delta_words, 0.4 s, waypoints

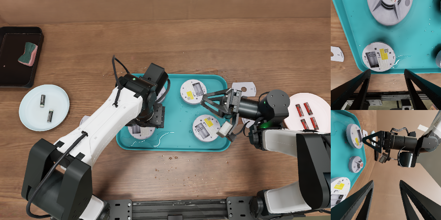R 111 624 248, -97 0 25, -3 -99 -12, 54. L -67 710 207, 0 100 0, 100 0 -6, 68. Camera 809, -1 94 33, 100 1 0

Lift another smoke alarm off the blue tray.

R right 0 tipaway 0 open 1 L left 2 down 55 away 5 tipnear 1 ccw 10 open 1
